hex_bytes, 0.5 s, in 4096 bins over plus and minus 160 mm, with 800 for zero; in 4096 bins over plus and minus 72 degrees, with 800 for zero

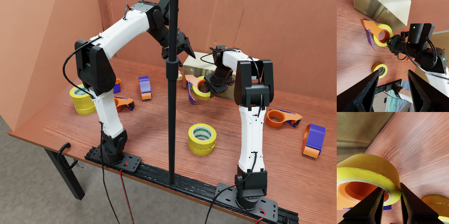R 196 608 807, -17 95 27, 50 32 -81, 28. L 70 396 745, 65 75 14, 76 -63 -13, 58. Camera 733, 0 67 74, 100 0 0

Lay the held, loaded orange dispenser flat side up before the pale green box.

8539D89F8687757970FFF8028057FA80A7F97FF6D7
